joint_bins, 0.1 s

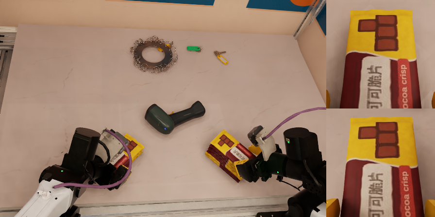R joints 25 24 13 -31 -12 -10, 172 -187 83, 56 49 -66, 65 -76 -1, 66. L joints -22 41 8 -13 16 15, 189 178 50, 52 -52 -68, -70 -72 1, 80. Camera -239 205 887, 58 -18 -80, -10 -98 14

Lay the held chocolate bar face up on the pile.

128 128 128 128 128 128 254 128 128 128 128 128 128 108
